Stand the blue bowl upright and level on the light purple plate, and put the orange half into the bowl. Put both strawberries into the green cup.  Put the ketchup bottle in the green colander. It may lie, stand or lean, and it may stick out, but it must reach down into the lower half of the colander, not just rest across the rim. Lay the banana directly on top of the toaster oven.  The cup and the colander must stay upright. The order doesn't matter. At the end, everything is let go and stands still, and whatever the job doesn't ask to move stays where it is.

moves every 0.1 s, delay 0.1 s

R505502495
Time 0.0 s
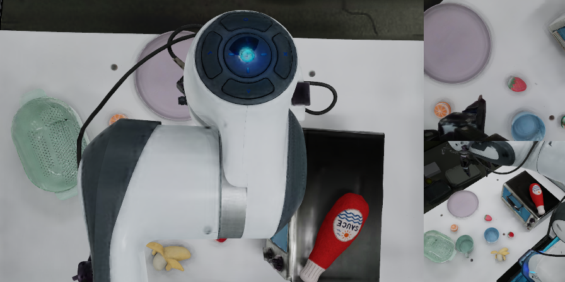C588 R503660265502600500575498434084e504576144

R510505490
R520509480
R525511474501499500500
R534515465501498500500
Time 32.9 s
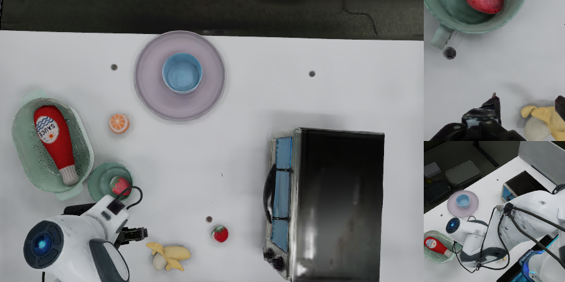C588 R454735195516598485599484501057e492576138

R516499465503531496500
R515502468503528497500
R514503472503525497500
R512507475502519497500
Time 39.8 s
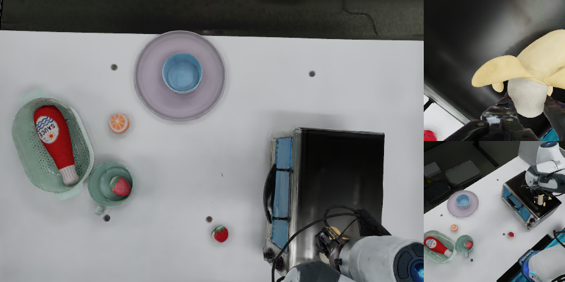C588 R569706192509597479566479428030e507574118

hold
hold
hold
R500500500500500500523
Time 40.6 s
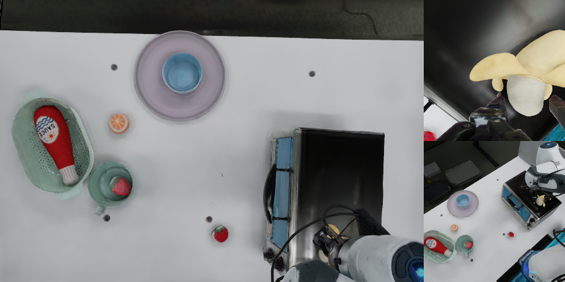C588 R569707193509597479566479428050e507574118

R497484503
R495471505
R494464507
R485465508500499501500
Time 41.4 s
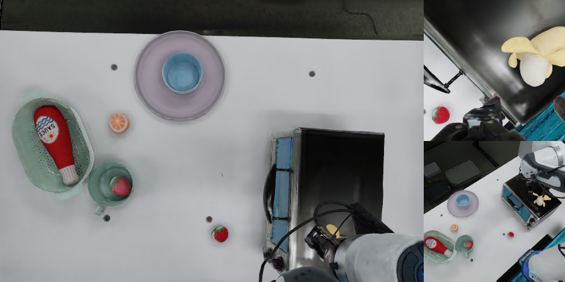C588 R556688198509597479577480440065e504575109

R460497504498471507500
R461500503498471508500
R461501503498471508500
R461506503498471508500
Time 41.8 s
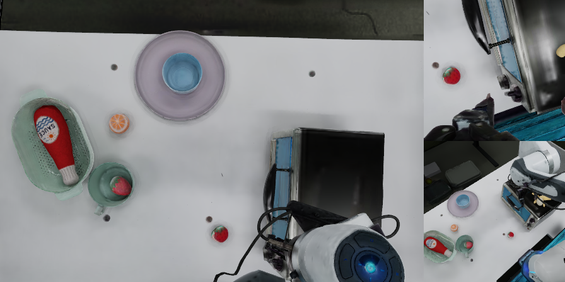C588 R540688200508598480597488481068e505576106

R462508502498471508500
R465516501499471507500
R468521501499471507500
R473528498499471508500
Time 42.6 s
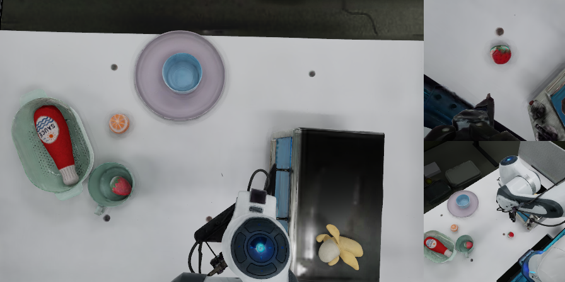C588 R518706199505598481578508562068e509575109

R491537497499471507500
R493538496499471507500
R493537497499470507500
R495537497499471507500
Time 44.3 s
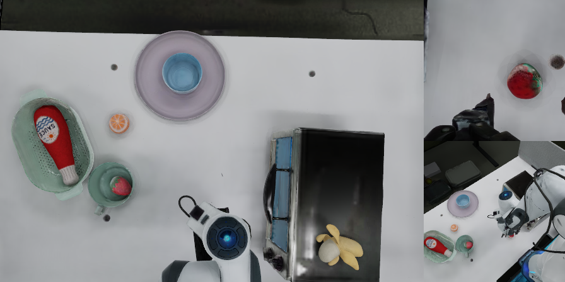C588 R512749194502598482486518597068e505577146

R492523496504500503500
R495527496504500502500
R499523498
R499519498
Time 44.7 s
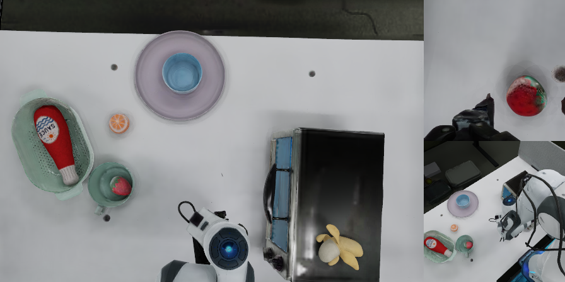C588 R510759192500599487485513598068e502580153

R499511500
R499508500
R500504500500500501460
R500502500500500501460
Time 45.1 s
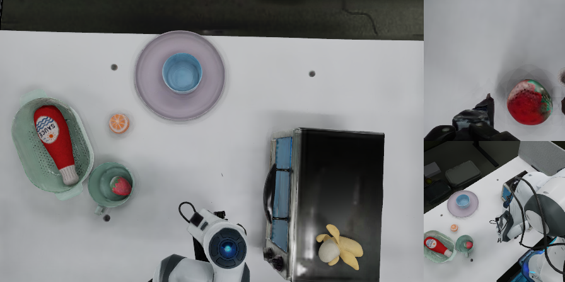C588 R510763191499599487485513598066e500582159

R500501501500500500460
R499501501500500500460
R499501500500500500460
R501501500500500500463
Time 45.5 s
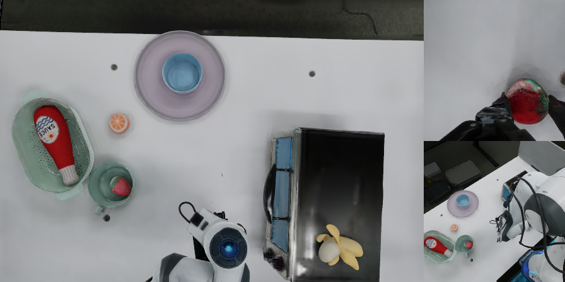C588 R510763192499599487486513598038e501583160

R500501500500500500463
R499500500500500500463
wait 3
R500492501
R500485502
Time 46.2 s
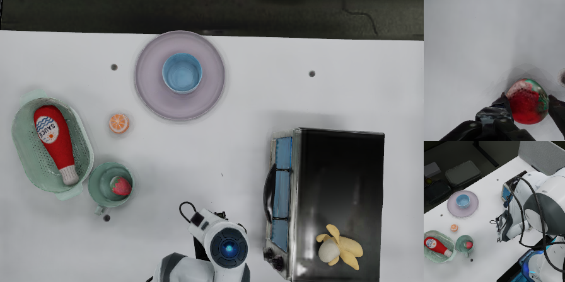C588 R510762192499599487485513598038e501582157

R490475507
R480471510500501500490
R464472517501503501490
R455476521502505503490
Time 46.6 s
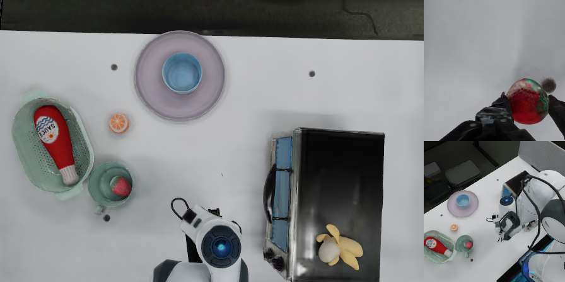C588 R501751197498599489487511599038e502578148

R448480525503506504490
R445482526503506504490
R444483525502506504490
R445484525502506504490
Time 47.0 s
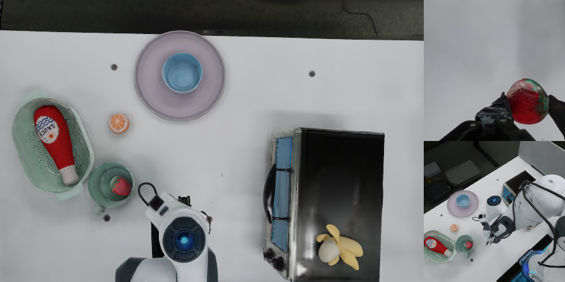C588 R478743208491599494496506600038e499576143

R445485526502506504490
R445486526502506504490
R445486526502506504490
R446486526502506505490
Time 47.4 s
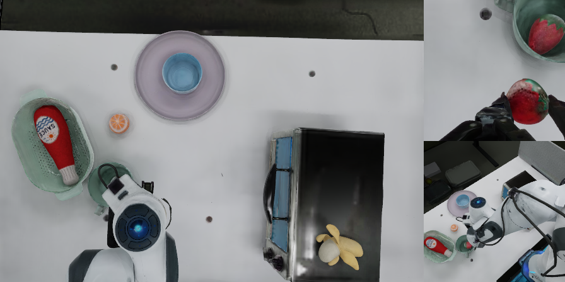C588 R454736219485599499505502600038e494577145

R452491523502505504490
R457496521501504503490
R466503517501503502490
R472506514
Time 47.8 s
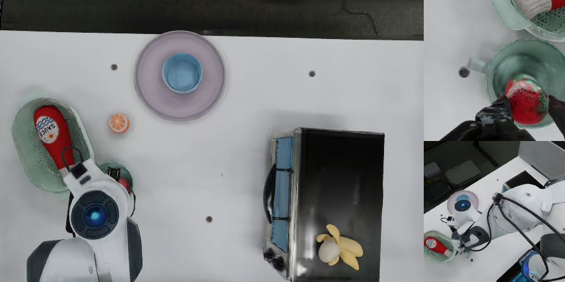C588 R435734227480598502511500599038e488580150

R485510508
R491510505
R498506502
R499502501
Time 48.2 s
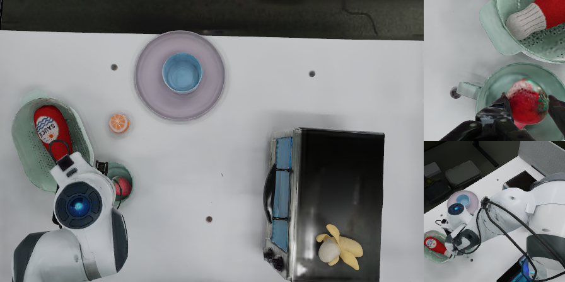C588 R430738229480598503511500599038e485582154

hold
hold
R499508500
R498517500
R496527502
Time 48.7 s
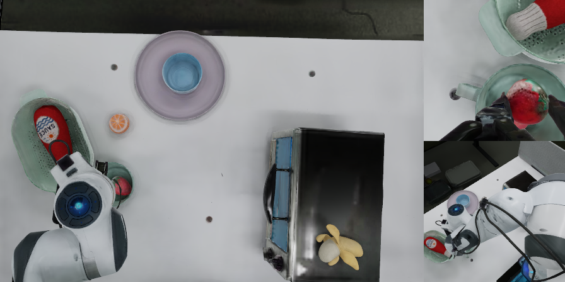C588 R430741229480598502511500599038e483584156

R494530503
R494524503
R495519502
R497512502
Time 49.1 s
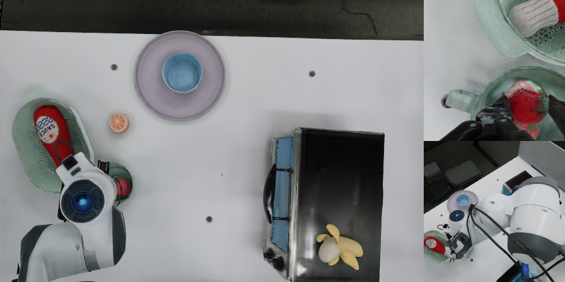C588 R428750229480598503511500599038e479588163

R498509502
R499505502
hold
hold
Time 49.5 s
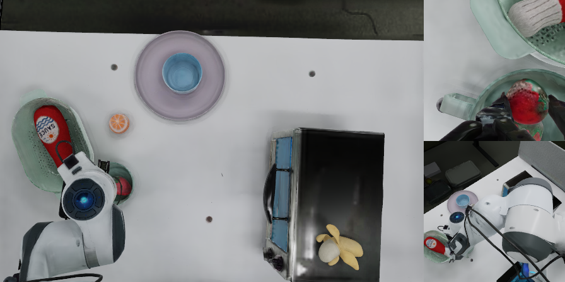C588 R427753230480598503511500599038e478591165

hold
hold
R500500500500501500514
R500499500500501500511
R501498500500500500511
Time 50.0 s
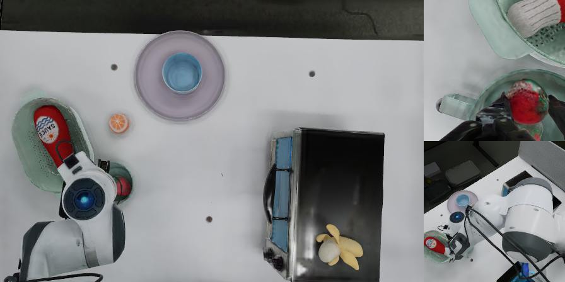C588 R427753230479598503512500599041e478590165

R501497500500500500505
R503489499
R505482498
R508471501
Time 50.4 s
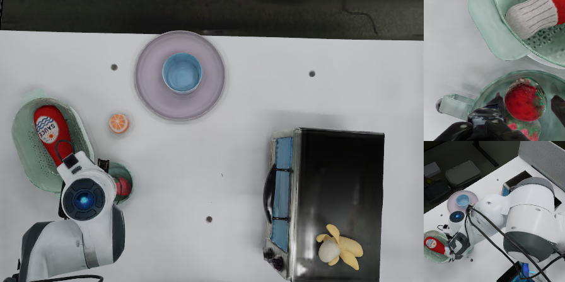C588 R427751230479598503512499599049e479589164

R510466505
R512474524500496496528
R512485539500493494528
R511499557499491491525
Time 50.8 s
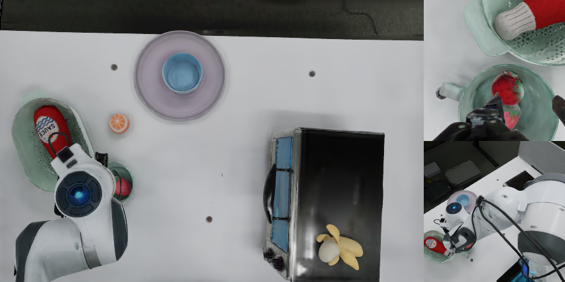C588 R431739240483598503506498600061e482587161

R510505564499488490516
R509508561499489490507
R508510554499490491500
R506514539499492493500
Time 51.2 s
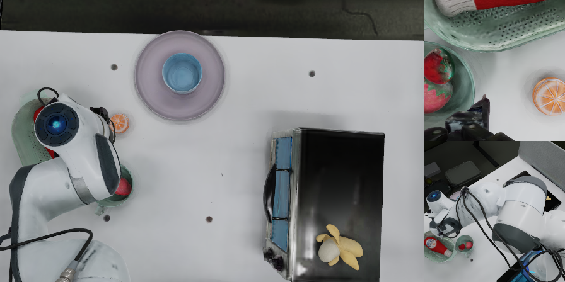C588 R434741262494600501491499600077e478597173

R505516531499495495500
R504515517500497497500
R503512509
R502505501
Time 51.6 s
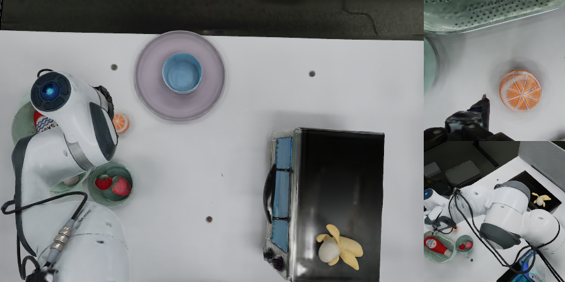C588 R435748273499600500483500599077e474607181

hold
R502498501
R502498500
R502499500
hold
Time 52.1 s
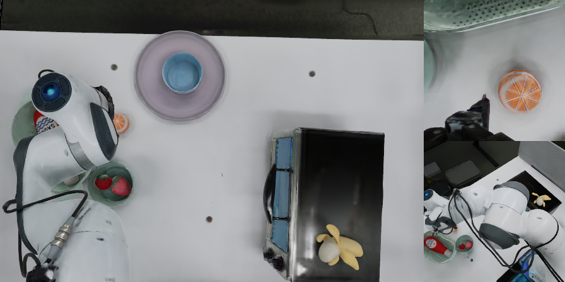C588 R435749273499600500483500599077e474607182

hold
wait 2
R501508499
R501516499
R500525500
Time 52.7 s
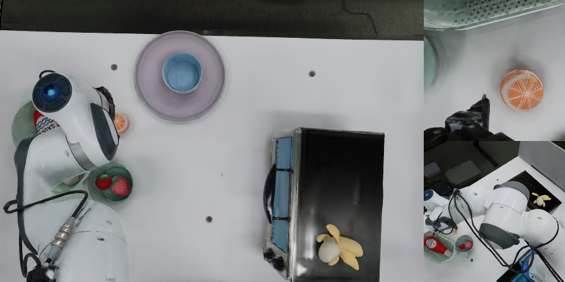C588 R436751272500600500483500599077e474609183

R499528502
R498523502
R498517503
R498511503
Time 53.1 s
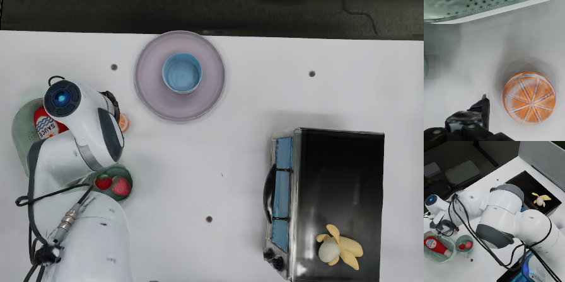C588 R436761272500600500483500599077e473613185

R498508502
R498505502500500500460
R499503502500500500460
R499502502500500500460
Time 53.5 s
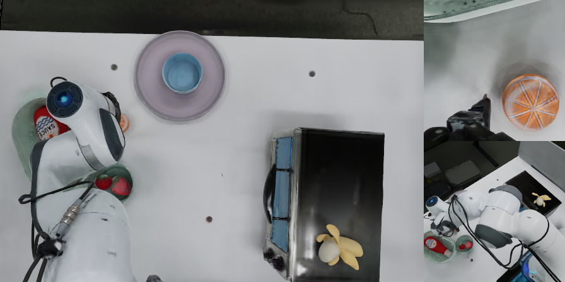C588 R436763272500600500483500599070e472614186

R499502501500500500460
R499502501500500500460
R499502501500500500460
R499502501500500500460
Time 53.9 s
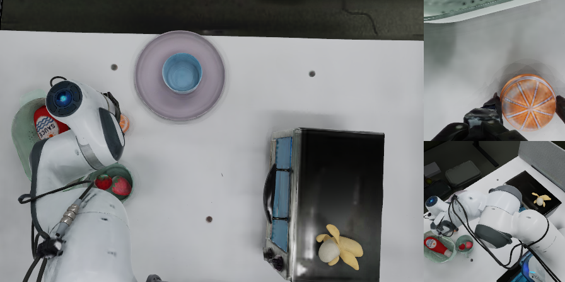C588 R436763272500600500483500599054e472615186

R499502501500500500460
R499502500
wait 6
R500494500
R500487500
R507473505
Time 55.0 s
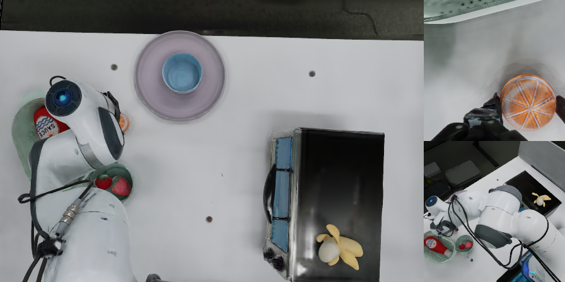C588 R436762273500600500483500599054e473613186

R515463508
R528458517501500500490
R535460523
R542466528501499501490
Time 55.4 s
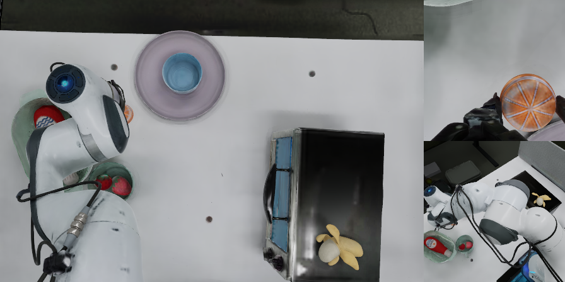C588 R446746281500600502484498599054e479608185

R545470532501499501490
R547485534502500501490
R545497534
R540509532501500500490
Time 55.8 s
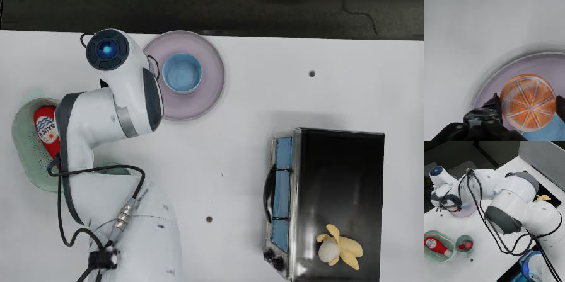C588 R466739295500600505484495599054e487609188

R535511530501500500490
R526507522
R522504518501499501490
R515501513
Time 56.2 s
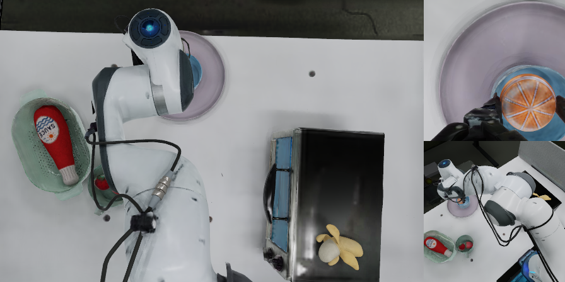C588 R479744306500600506484494598054e491617194

R510499509
R502498504
R498497501
R498497499
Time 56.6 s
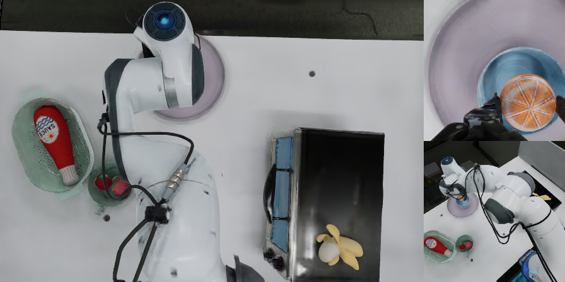C588 R482744308499600507483493598054e493619195

R499497500
R499497499
R499497499
R500497499
hold
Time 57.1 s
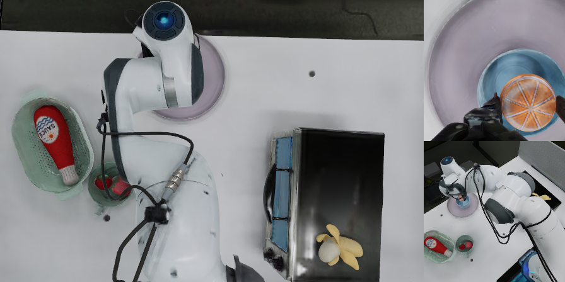C588 R482744308499600507483493598054e493619195

hold
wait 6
R500508502
R500516503
R500526504
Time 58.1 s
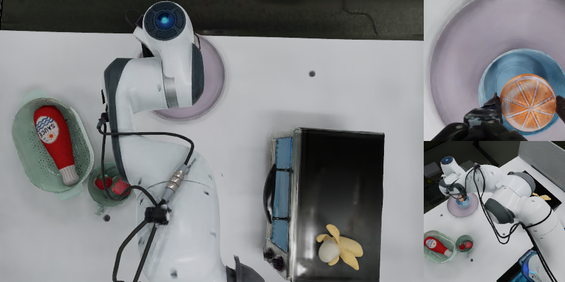C588 R482745308499600506483494598054e493620196

R500528505
R500522504
R499516504
R499511503
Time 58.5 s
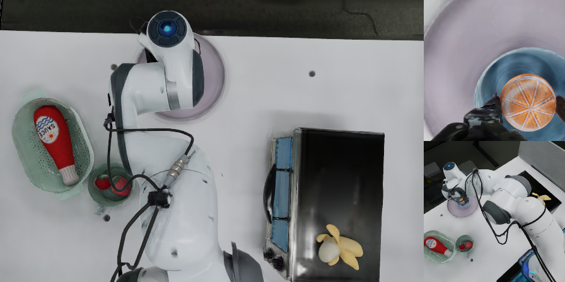C588 R482756309499600506483494598054e493626198

R499509503
R500505502
R499502502
hold
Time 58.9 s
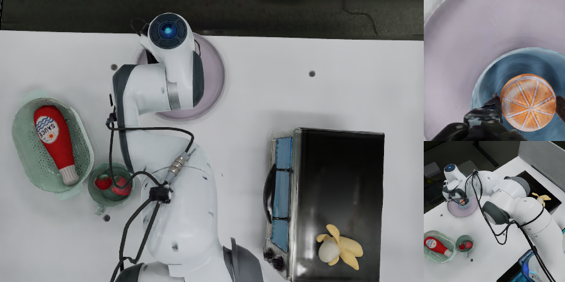C588 R482758309499600507483493598054e493628199

hold
hold
R500500501500500500514
R500500501500500500508
R500499500500500500508
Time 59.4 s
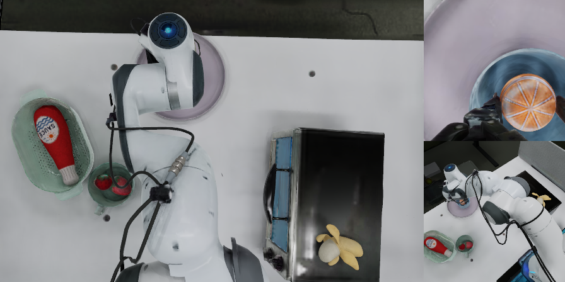C588 R482758310499600507483493598060e493628199

R500498500
R501489499
R501481498
R500466496
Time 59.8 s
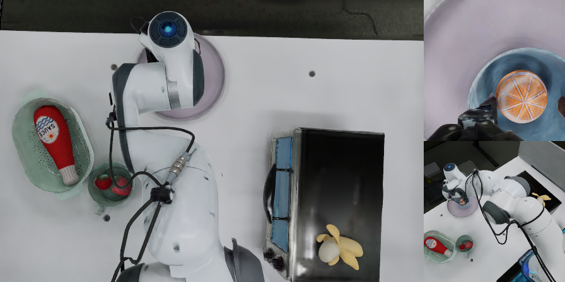C588 R482754310499600507483493598062e493625198

R500458494
R500457494
R501463494
R501477496
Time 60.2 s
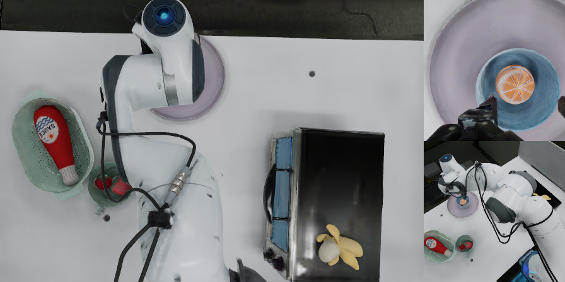C588 R482737309499600507483493598062e494617194

R501485496
R500494497
R500498498
hold
